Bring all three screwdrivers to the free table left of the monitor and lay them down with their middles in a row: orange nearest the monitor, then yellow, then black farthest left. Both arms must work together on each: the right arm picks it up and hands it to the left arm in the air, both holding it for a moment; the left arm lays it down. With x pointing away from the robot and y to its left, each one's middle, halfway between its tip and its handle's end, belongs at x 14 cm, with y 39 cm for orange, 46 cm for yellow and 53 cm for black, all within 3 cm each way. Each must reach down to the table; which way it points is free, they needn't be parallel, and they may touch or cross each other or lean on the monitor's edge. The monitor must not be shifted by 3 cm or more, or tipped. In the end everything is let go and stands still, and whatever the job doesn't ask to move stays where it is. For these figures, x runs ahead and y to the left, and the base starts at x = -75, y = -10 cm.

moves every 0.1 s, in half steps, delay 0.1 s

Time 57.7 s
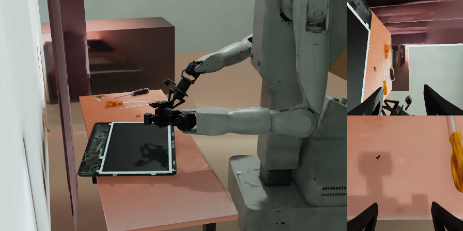C523 R493711779446583486477502597063e616647838 L474675681433508574498400509048e619669639 E500544

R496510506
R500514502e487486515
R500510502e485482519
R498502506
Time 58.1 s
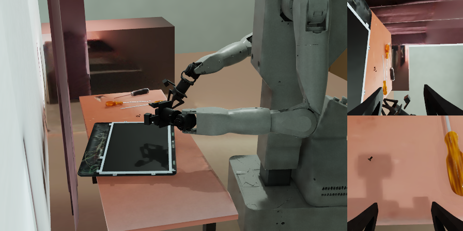C523 R493715779446583486477502597063e615646840 L474675681433508574498400509048e619669639 E500544

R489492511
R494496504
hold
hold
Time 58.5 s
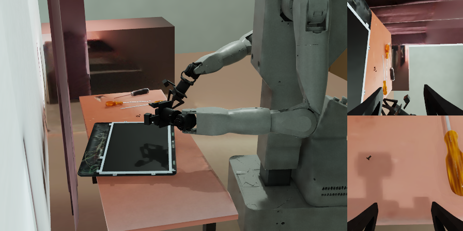C523 R492713781445582487478501598063e613644841 L474675681433508574498400509048e619669639 E500544

hold
R498462502
R496426504
R476432522500496502500
R457462543502492502500e459452543
R462488545504494498500e457454541
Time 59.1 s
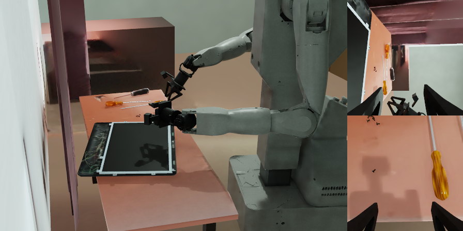C523 R488703783444582486477501597063e612641844 L474675681433508574498400509048e619669639 E500544

R456494551504496500500
R450500548502496502500
R457508541500494502500
R478508524e475476516
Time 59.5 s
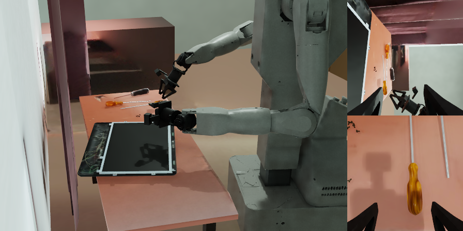C523 R480703792445582484473500596063e605635850 L474675681433508574498400509048e619669639 E500544

R491516511e483484511
R495522508
R494524506
R498522500
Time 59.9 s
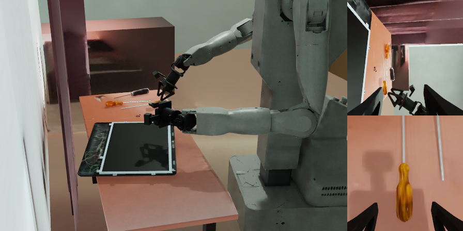C523 R478707796445582485473499596063e602633851 L474675681433508574498400509048e619669639 E500544

R500520496
R500518496
R498516498
R498514498e490496501
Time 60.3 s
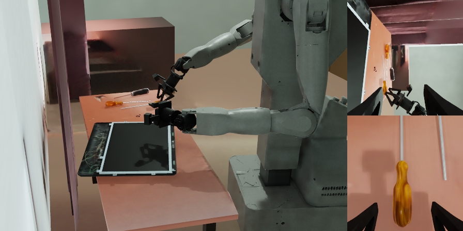C523 R478711796445582485472499596063e601634850 L474675681433508574498400509048e619669639 E500544

R500516498e490496501
R498508500
R496498506
R496496502
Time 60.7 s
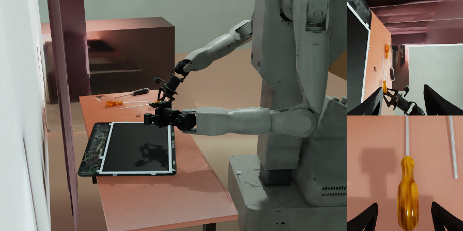C523 R479714794446582484472500596063e600634849 L474675681433508574498400509048e619669639 E500544

hold
hold
hold
R500498500500500500460
R500498500500500500460
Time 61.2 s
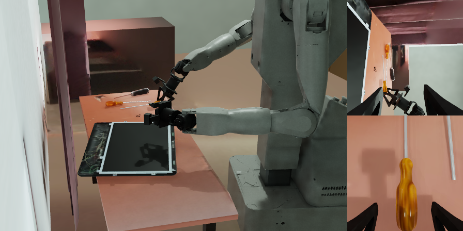C523 R479714794445582484472500596057e600634849 L474675681433508574498400509048e619669639 E500544

R500500500500500500460
R500500500500500500470
R500500500500500500476
R500500500500500500476
